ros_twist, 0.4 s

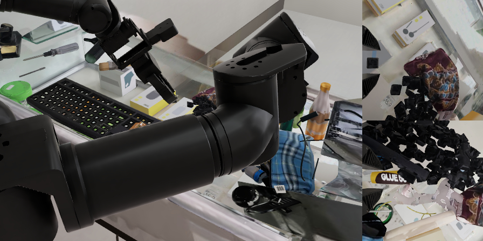R 585 -235 27, 5 31 -95, 82 -56 -14, 28. L 657 34 21, 41 -35 -84, -66 -75 0, 35. Camera -152 -551 667, 67 45 -59, 56 -83 0

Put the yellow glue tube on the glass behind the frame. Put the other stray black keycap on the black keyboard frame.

right_twist: {linear: {x: 0.001, y: 0.003, z: -0.014}, angular: {x: 0.00, y: 0.00, z: 0.00}}
right_gripper: {position: 0.028}
left_twist: {linear: {x: 0.005, y: -0.005, z: -0.014}, angular: {x: 0.00, y: 0.00, z: 0.00}}
left_gripper: {position: 0.034}
